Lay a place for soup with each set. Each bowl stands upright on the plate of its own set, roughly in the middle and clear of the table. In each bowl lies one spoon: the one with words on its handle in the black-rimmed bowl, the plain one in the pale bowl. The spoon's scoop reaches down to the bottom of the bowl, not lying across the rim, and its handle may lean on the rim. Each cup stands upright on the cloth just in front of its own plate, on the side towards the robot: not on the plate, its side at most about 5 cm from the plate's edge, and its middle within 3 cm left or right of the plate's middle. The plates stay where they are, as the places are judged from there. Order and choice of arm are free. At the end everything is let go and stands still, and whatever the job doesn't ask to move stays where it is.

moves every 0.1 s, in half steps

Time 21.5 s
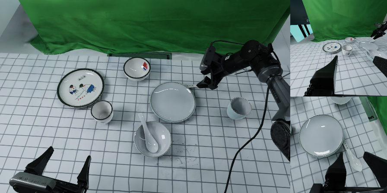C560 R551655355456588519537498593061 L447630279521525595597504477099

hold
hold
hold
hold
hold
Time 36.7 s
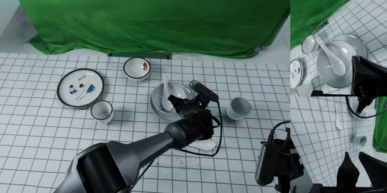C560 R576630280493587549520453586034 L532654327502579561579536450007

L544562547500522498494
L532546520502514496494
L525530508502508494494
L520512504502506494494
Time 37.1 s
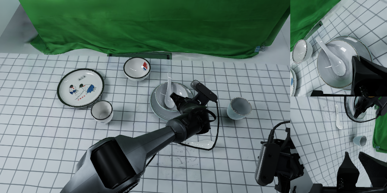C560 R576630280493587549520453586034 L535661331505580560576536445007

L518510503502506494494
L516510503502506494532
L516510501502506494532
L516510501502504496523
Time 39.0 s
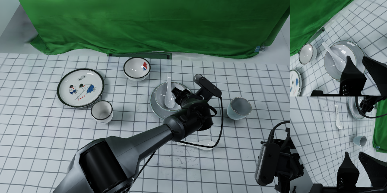C560 R576630280493587549520453586034 L535650331510580560574534442038

L424436556486506501500
L400462578484508501500
L390482585482510501500
L390498587482512499500
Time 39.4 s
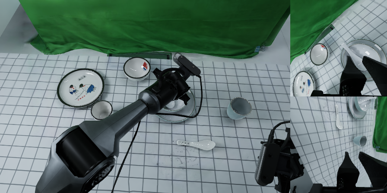C560 R576630280493587549520453586034 L518645344511585551573529438038

L396506586482514495500
L408514579484514495500
L415524571482514495500
L436522551486512497500
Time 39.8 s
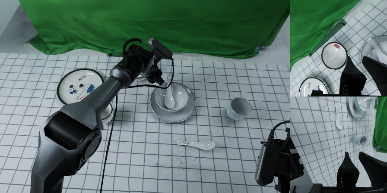C560 R576630280493587549520453586034 L501648359516589543570521432038

L456516533488512497500
L483506513492508499500
L498500500496506498500
L506498494
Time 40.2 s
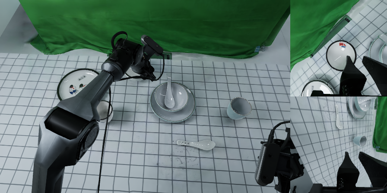C560 R576630280493587549520453586034 L497649362517590540568518429038

L506498494
L506498494
L504498494
L504498496
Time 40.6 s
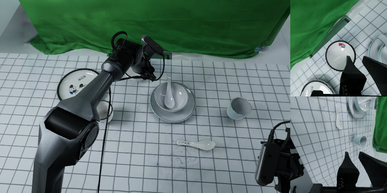C560 R576630280493587549520453586034 L497649362518590539568517429038

L502498496
L502498496
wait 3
L502506500
L502516502
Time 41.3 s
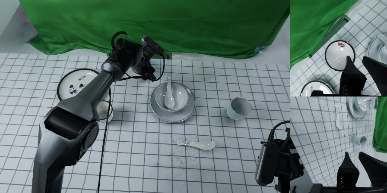C560 R576630280493587549520453586034 L497650361518591538568517428038

L506536506
L509552511
L511562517
L513566517
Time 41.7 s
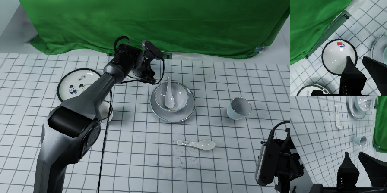C560 R576630280493587549520453586034 L498656362518591538568517428038

L511552513
L511536511
L509520507502500500462
L508512505502500500462
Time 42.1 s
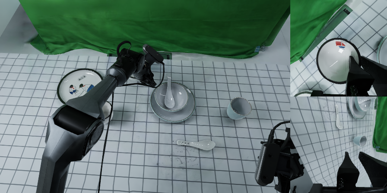C560 R576630280493587549520453586034 L498661363518591537567516428017

L506508506502500500477
L506506506502500500491
L506506506502500500491
L506506506502500500491
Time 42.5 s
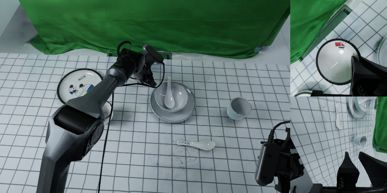C560 R576630280493587549520453586034 L498661363518591538568516428011

L504494506
L504484504
L502456502
L500430500
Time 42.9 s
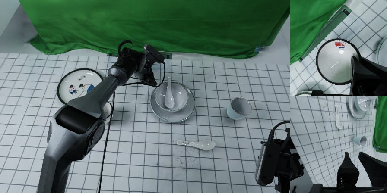C560 R576630280493587549520453586034 L499660363518591536567516428011

L500434502
L498448504
L498462504506500498491
L498466506506500498491
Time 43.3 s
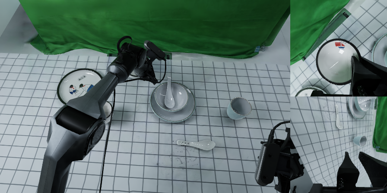C560 R576630280493587549520453586034 L499657363517592536567515428011

L498468506506500498491
L498468506506500498491
L498470506506500498491
L498478504
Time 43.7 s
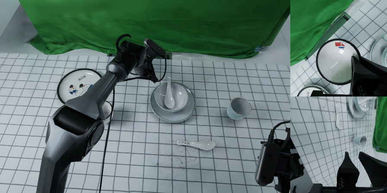C560 R576630280493587549520453586034 L499654363518591537568516428011

L498490504
L498498502
hold
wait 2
L482500495500496500491
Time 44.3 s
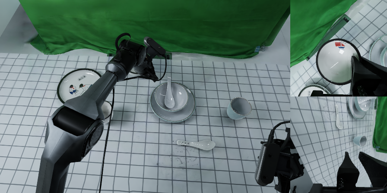C560 R576630280493587549520453586034 L499653363518591538568516428011

L465498491500492500491
L424492482500482500491
L390486478502472500491
L362484472502464500491
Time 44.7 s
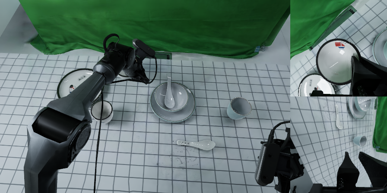C560 R576630280493587549520453586034 L490652359516591537572515433011

L345484470504458500491
L339494466504456500491
L339504464504454500491
L353526467502456500491
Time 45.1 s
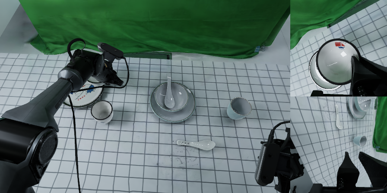C560 R576630280493587549520453586034 L461649352505591541588516455011

L369542470502460502491
L408556479502472502491
L439560487502482502491
L472546496502492500491
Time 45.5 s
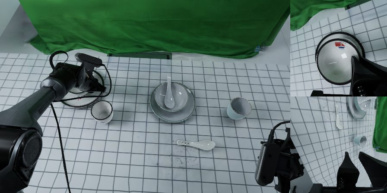C560 R576630280493587549520453586034 L446656349497591542594516471011

L488536501
L496528500
L498522498
L498520496498500502529
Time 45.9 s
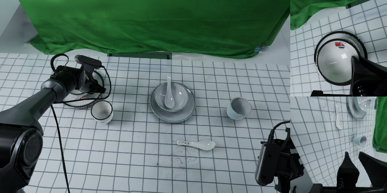C560 R576630280493587549520453586034 L446658349498590543594516471014

L498518496498500502529
L498518496498500500521
L498520494
L499520492
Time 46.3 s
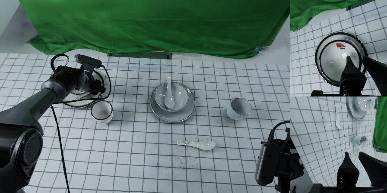C560 R576630280493587549520453586034 L445658350497590544594517471038

L497518492
L498514494
L498508496
L500504498
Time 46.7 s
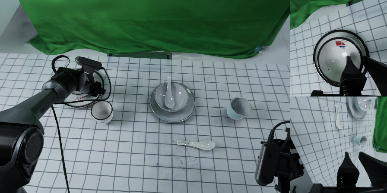C560 R576630280493587549520453586034 L445660349497590543594517471038

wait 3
L500490498
L502480496
L503452488
L506426477498500498500
L517404459494504496540
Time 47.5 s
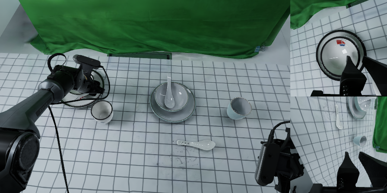C560 R576630280493587549520453586034 L445654346497591542594516471045

L528394442491506493540
L546414414487512489540
L560438395483518487527
L565478385481520485515
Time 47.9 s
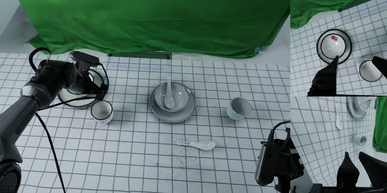C560 R576630280493587549520453586034 L451641334504593537593510465096

L563508385479522488500
L549520410483518489500
L537522435487514493500
L523510464494508496500
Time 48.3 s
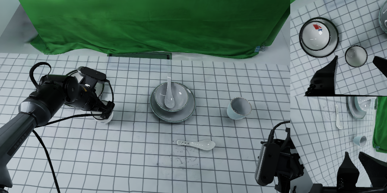C560 R576630280493587549520453586034 L458645321512595527590502456098

L515500483
L510492493
L508492495
L508492495
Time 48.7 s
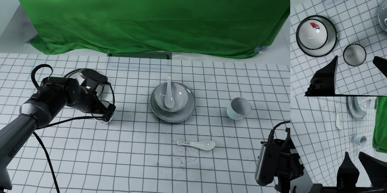C560 R576630280493587549520453586034 L458645320512596527590501455098

L508492497
L506494498
L504496498
hold
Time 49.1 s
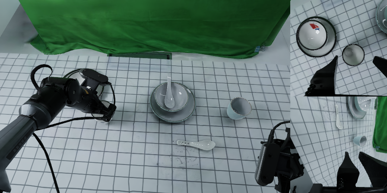C560 R576630280493587549520453586034 L459644320513595527589501455098

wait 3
L502510500
L502520502
L502544506
L505562512
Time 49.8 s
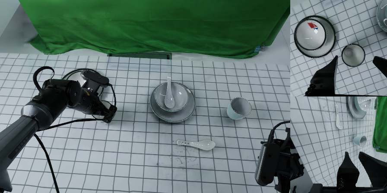C560 R576630280493587549520453586034 L459646319513595527589501455098

L505572514
L505568514
L503552512
L503536510
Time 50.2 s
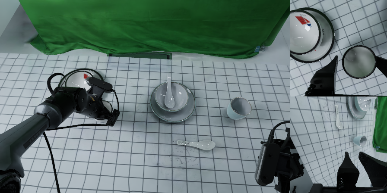C560 R576630280493587549520453586034 L460656320513595527589501455098

L500520506500500498460
L500514504500500500460
L498510504500498500460
L498510502500498500460
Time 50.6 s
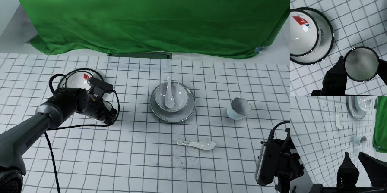C560 R576630280493587549520453586034 L461657321514595527589500454074

L498510502500498500460
L496510502500498500460
L498498502
L498488502
L498460502
L498434500
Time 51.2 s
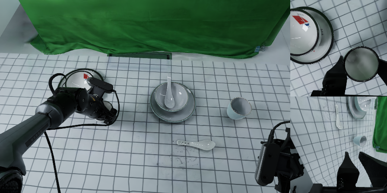C560 R576630280493587549520453586034 L461657321514595526589500454074

L496438504
L496454506
L496474506
L494482504
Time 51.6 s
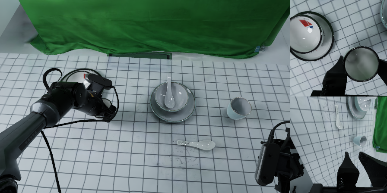C560 R576630280493587549520453586034 L461652320514596525589499455074

L494482506
L496482506
L496484506
L496490504
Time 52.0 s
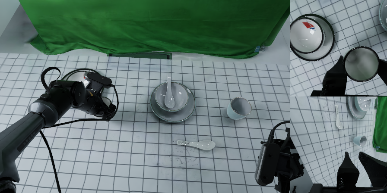C560 R576630280493587549520453586034 L461650321514595527589500455074

L498496502
hold
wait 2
L486500497
L472500496500496500490
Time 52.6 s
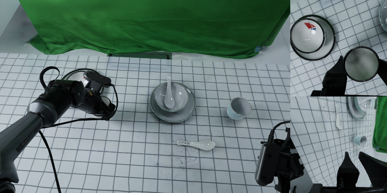C560 R576630280493587549520453586034 L460649321513595527589500455074

L439502489498492500490
L414508478498488500490
L391518470496486500490
L383524467496484498490
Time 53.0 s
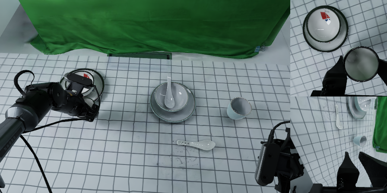C560 R576630280493587549520453586034 L444649319510596528593501462074

L394534472498484498490
L410540479500486498490
L441544488502490500490
L465544495502494500490
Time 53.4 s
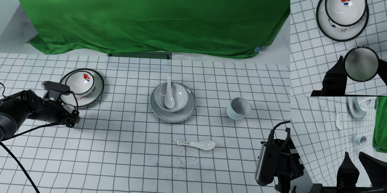C560 R576630280493587549520453586034 L430654315508596528595501469074

L486540497
L496534496
L500524496
L500518498
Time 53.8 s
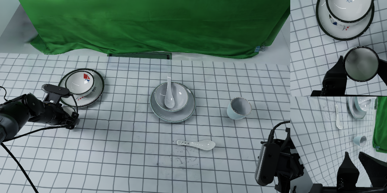C560 R576630280493587549520453586034 L429657315508595529595501470074

L502516498500498498526
L502516496498498498526
L502514496498498498521
L502516494
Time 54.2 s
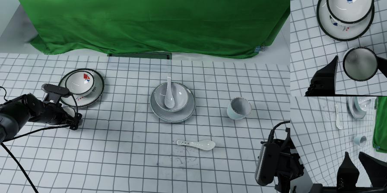C560 R576630280493587549520453586034 L429657316508595530595501470098

L502514494
L502512496
L500506496
hold
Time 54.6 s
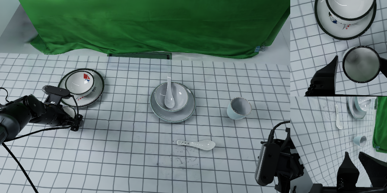C560 R576630280493587549520453586034 L429658315509595528596500471098

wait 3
L500490498
L500478498
L500452494
L499424492
L515404489500508500464
